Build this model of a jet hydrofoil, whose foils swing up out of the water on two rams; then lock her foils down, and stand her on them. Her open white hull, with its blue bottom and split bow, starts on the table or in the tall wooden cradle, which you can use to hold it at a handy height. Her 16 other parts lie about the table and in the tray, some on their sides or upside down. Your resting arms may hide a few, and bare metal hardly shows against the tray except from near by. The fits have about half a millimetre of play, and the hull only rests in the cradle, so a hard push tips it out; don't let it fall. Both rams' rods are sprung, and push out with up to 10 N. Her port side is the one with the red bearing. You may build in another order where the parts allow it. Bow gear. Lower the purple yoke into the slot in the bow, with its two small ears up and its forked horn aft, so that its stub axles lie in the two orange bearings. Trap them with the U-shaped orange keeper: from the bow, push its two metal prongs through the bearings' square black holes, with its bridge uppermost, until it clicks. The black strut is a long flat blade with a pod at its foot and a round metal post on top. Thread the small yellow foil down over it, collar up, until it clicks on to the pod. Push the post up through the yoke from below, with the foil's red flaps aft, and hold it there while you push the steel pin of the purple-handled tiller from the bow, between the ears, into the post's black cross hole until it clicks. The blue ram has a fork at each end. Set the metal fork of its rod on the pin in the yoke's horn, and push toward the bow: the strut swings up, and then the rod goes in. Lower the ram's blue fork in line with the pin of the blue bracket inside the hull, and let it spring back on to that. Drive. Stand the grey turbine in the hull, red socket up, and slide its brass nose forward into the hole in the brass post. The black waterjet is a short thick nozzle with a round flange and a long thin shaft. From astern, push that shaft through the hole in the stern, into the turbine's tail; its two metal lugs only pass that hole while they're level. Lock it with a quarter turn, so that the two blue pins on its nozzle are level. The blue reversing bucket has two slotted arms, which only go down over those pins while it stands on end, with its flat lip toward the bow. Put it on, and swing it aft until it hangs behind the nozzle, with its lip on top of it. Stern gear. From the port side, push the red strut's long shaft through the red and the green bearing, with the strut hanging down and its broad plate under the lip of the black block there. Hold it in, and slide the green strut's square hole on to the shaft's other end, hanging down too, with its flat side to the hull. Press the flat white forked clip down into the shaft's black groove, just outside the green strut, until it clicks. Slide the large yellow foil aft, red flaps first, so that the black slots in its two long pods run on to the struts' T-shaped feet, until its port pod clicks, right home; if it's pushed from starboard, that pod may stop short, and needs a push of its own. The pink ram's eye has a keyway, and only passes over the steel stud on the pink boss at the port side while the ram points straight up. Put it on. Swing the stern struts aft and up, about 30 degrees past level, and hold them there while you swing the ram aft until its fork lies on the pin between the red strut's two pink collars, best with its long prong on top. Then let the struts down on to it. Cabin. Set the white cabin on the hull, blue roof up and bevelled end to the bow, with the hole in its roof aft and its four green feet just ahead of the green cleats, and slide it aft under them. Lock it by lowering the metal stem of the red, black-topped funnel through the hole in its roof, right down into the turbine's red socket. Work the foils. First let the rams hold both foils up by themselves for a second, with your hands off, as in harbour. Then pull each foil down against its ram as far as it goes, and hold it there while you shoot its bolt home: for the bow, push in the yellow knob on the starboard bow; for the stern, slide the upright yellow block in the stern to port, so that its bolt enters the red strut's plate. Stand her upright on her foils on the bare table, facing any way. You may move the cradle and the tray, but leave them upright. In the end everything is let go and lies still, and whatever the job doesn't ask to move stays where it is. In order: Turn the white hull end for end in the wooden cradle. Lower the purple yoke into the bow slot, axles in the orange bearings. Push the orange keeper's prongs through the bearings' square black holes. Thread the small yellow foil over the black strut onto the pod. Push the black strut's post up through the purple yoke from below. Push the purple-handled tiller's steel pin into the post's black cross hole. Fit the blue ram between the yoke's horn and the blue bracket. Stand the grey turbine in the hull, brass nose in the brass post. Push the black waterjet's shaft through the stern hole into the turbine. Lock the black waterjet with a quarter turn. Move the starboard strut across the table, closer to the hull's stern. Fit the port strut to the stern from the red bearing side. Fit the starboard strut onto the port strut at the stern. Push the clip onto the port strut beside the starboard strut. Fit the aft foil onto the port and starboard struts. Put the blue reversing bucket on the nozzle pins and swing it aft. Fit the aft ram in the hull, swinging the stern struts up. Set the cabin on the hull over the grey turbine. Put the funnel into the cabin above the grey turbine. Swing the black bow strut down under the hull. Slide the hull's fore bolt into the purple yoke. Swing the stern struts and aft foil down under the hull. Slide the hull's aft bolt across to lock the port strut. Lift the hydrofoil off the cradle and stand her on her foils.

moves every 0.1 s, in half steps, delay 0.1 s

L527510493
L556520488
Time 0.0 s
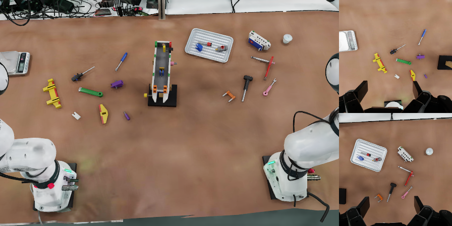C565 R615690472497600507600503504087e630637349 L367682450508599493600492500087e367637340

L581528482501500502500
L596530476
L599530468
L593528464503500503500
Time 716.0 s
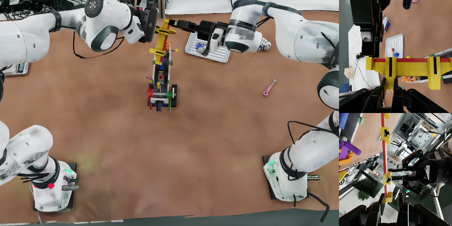C565 R500699448406506533475421444030e618636343 L486709447549575544477560424018e372637339

R465514525 L503502497
R469514524 L503502497
R474514521
R478514520
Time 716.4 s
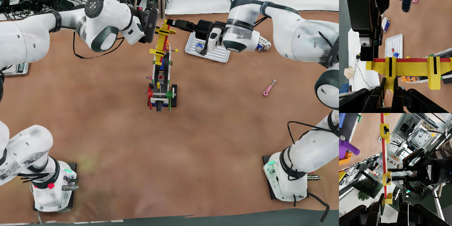C565 R498700449406506533475420445030e617637344 L486709446549575544477560424018e372637339

R482512518
R482512518
R482512518
R482512518
R482512518
R482512518
R483512518
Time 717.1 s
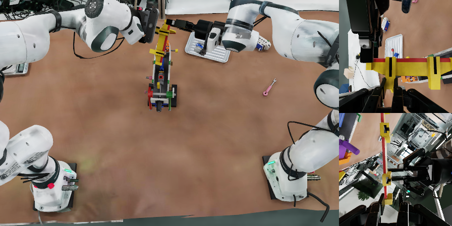C565 R497700449406507533475421445030e616637345 L486709446549575544477560424018e372637339

R489510515
R496508510
R501502508
R505498502
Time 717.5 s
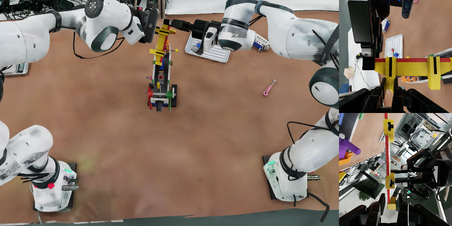C565 R495702451406508533474421444030e614638347 L486709446549575544477560424018e372637339

R506494500
R508494499
R507494497
R507494497
R507494497
R507494497
R507494497
R509496496
R507496497
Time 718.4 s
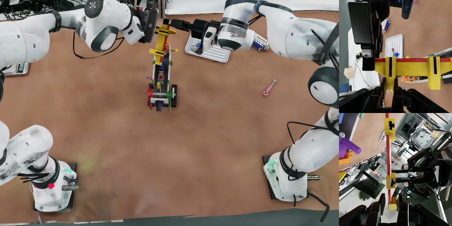C565 R494702452406508533474421444030e614639348 L486709447549575544477560424018e372637339

R507496495
R506496493
R506496493
R506496493
R506496493
R507496495
R507496495
R506496493
R506496493
R506496493
R506496493
R506496493
R506496493
R503496492
R503496492
R503498492
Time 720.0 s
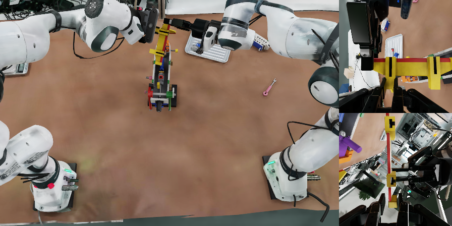C565 R495701452406508534474421444030e614639347 L486709446549575544477560424018e372637339

R504500494
R504500494
R505500496
R503500497
